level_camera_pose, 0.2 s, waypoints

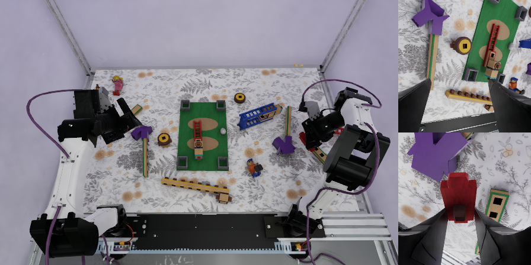R 408 857 455, -36 92 13, 77 22 59, 34. L -243 731 449, 24 74 63, 84 -48 24, 79. Camera 944, -1 86 51, 100 1 0
R602714364464592513577522559034 L439683362524574563584452524079

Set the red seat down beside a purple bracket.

R590710365454586523577526559000 L447681362535573558574440530086
